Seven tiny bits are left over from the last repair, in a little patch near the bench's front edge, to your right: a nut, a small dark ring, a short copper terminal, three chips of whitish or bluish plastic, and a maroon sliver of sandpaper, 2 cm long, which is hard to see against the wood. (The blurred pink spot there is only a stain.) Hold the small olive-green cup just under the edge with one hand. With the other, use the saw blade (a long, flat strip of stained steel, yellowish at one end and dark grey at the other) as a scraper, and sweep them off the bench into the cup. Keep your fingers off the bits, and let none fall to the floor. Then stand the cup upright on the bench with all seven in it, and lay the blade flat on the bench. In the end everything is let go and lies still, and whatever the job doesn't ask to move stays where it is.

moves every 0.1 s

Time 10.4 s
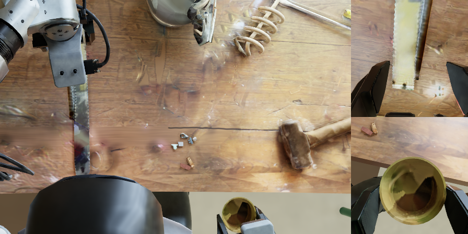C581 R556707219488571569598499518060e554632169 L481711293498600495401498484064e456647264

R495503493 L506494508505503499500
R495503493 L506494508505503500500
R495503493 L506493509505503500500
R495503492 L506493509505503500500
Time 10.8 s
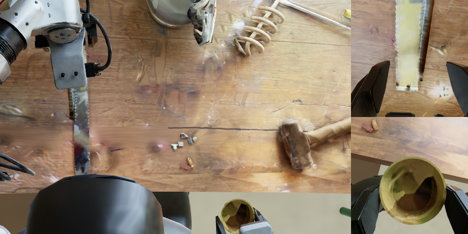C581 R556708218488571569598499518060e553633168 L482712293498600498401498489064e456647264

R495503492 L507494509505504499500
R495503492 L506494508505504499500
R495503493 L506494508505503499500
R495502494 L505493508504502499500
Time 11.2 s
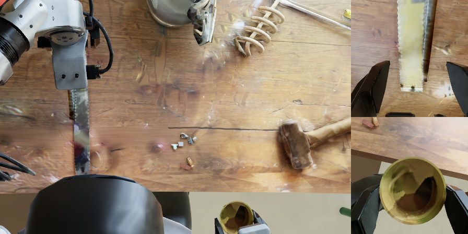C581 R555709217488571569598499518060e552634168 L483712293499600500400499494064e457647264

R495501495 L503492509504500500500
R495500495 L503492509503500500500
R496500495 L503491508503500499500
R496500495 L503491508503500499500
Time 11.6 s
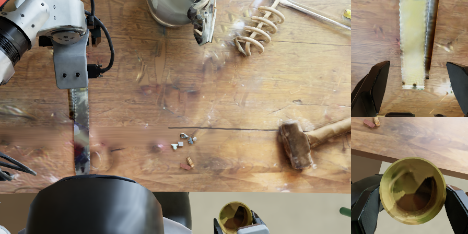C581 R555709217488571569598499518060e552634168 L483712294498600501400498494064e457647264

R497500496 L502494506
R498500497 L503496503
R499500498 L502498502
L501498501
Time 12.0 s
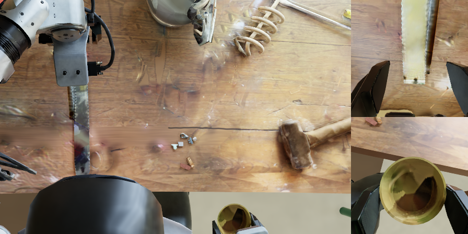C581 R554709216488572569598500518060e552634168 L484710295499600502400499494064e457647264

hold
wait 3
R500506500 L500503501
R500512500 L500507502
R500517499500501500490 L500510502500500500493
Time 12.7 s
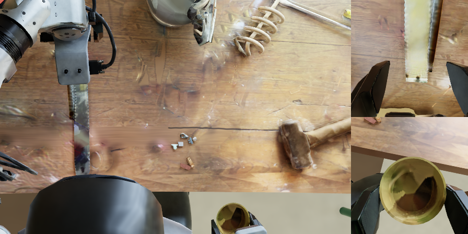C581 R554710216488571569599500517060e552635168 L484710296500600503400500494064e458647264

R500517498 L498512500499500501493
R500517498 L497513499499500501494
R500517499500500499490 L497512499
R500518499 L496511499
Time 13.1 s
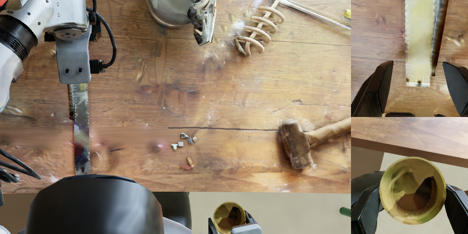C581 R554717216489571569599500516060e551641168 L485714297500600504400500494055e460649264

R500518499499501500490 L497510498
R500518499 L497509497
R500517498 L497509497
R500518498499501499490 L497507497
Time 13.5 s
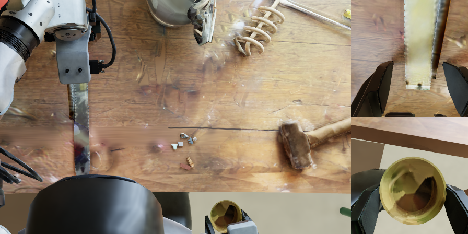C581 R554722216489572569599501515060e551646168 L485715297500600503400500494055e461649264

R500517499 L497508497
R500517499 L497508497499500501466
R501516499 L497508497499500501466
R500515500500500500490 L498507495498500501478
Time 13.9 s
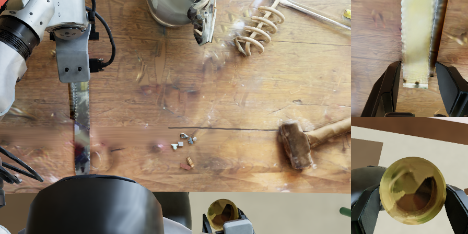C581 R554728215491572569599500513060e550652170 L484715298500600504400500494038e462650264

R499513501 L498507494498500501483
R498511502 L498506495498500501483
R497508504 L498505495498500501483
R496505506 L497503495498497502490
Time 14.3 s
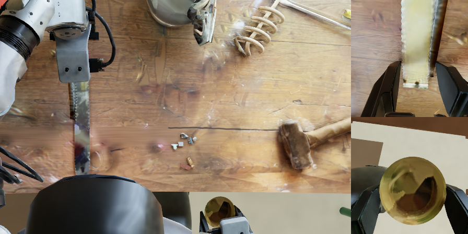C581 R553731216490571569599501513060e549655171 L484715298500600504400500494038e461650264

R494503507500501500490 L498501495497495501490
R492501511 L498499495496488500490
R490499513500502500490 L499498496495483499490
R490499513 L500498497496479499490
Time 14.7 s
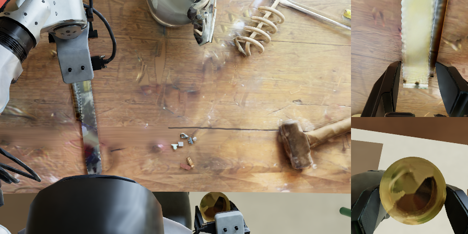C581 R551732219492571569599501511060e548656171 L483715297499600501402499480038e460650264

R489498513500502500490 L503498498496478498490
R488499509 L502499499496477498490
R487499507 L503499499496476497490
R487500504 L501499500496476497490
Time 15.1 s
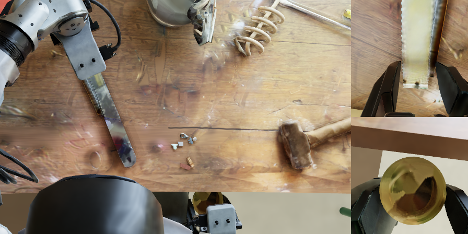C581 R547731222493572570600501509060e547656170 L483714297500600497411499455038e458651264

R486500503 L501499499496476497490
R486500502 L502499499496476497490
R486500502 L501500498496476497490
R486500501 L502500498496476496490
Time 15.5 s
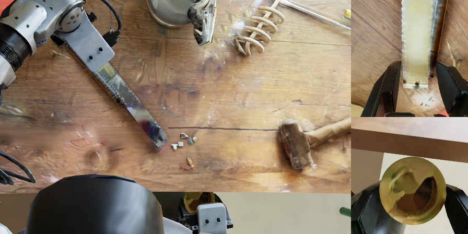C581 R543731223493572569600501509060e545656170 L483714297504600495426499432038e456651263

R485500501 L501500498496476496490
R485499501 L501500495496476495490
R484499502 L501500493495477494490
R486499502 L502500488495480493490
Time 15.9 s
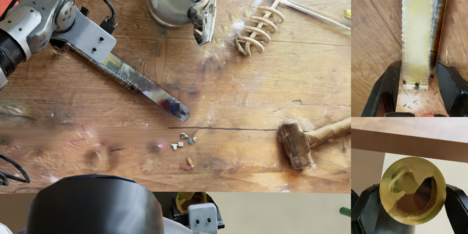C581 R539731223494572569600500509060e543656169 L482714296509599493445499417038e453652262

R487500502 L503500484495483492490e482508492
R489500501 L504500482495487492490e481508491
R490500501 L505499483496490492490
R490499501 L504498483497492492490
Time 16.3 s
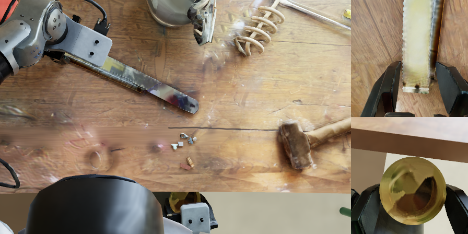C581 R536731223494572569600500509060e542656169 L482715291519598491462499408038e447654260

R491499501 L504498482497492491490
R491499501 L505498482497493491490
R493500501 L505498482497493492490
R493500501 L505498481497493492490
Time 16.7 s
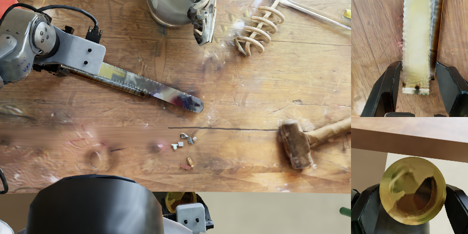C581 R534731223494572569600500509060e541656169 L482714285528596491471500404038e441655256

R494500501 L504498481497493491490
R494500501 L504498482497494491490
R496500501 L504498482498494491490
R496500501 L505498481498494491490
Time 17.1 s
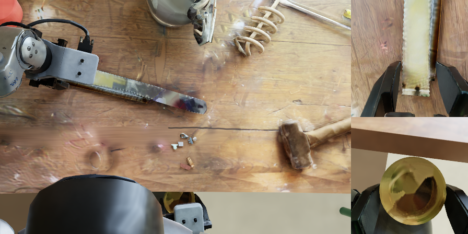C581 R533731223494572569600500509060e540657169 L482714280536593492477500403038e436655253

R497499501 L504498480498494491490
R497499501 L505498482498495492490
R497499501 L504498482498495492490
L504498482498495492490
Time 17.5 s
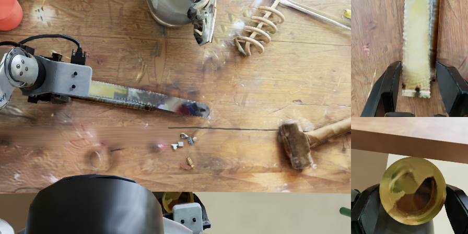C581 R533731223493572569600500509060e540657169 L482714274545589494485500401038e431656248

L503498481498494491490
L504498484498496493490
L504498485498497493490
L504499485499497493490
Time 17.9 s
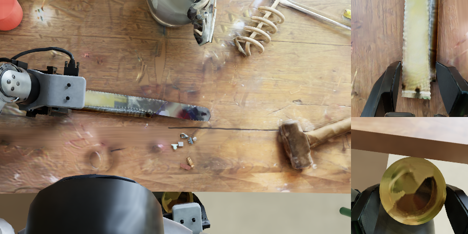C581 R532731223493572569600500510060e540657169 L482714269550586494490499400038e428656244

L503499485499496493490
L503499488499498495490
L503499489499498495490
L503499489499498495490
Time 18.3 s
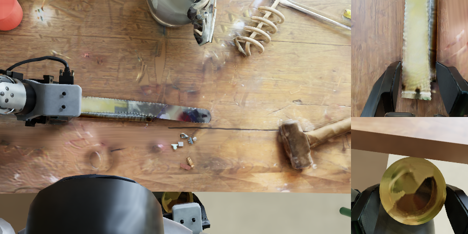C581 R532731223493572569600500510060e540657169 L482715266556583497495500400038e426656240

L502499488498497494490
L503499488498498495490e495504488
L503499491499499496490e497504491
L502499492500499497490
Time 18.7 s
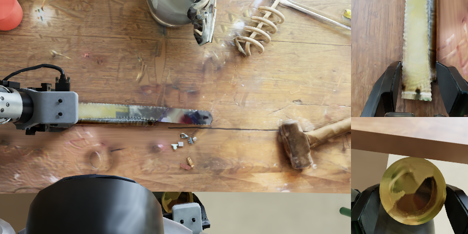C581 R532731223493572569600500510060e540657169 L483715263560580498498499400038e424657237

L501500493500499497490
L501500492500498497490
L501500492499499497490
L501500491499499497490
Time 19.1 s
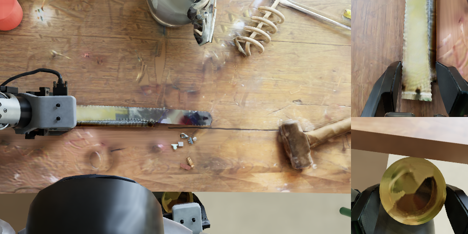C581 R532731223493572569600500510060e540657169 L483715262562579500499501400038e423656235

L501500491498499497490
L501500492498499498490
L501501492498499498490
L501502492498499498490
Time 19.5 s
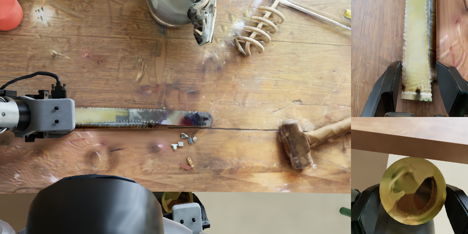C581 R532731223493572569600500510060e540657169 L483715261563578501501501400038e423656234

L501502491498499497490
L500503491498499498490
L499504492
L499506493
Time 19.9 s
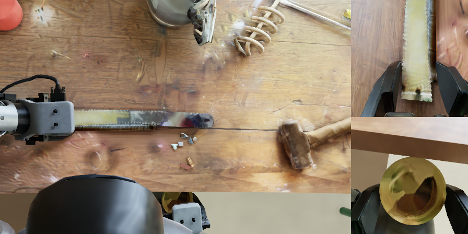C581 R532731223493572569600500510060e540657169 L484715260565576502501501400038e422656233

L499506493
L498507493
L497509493
L497508493
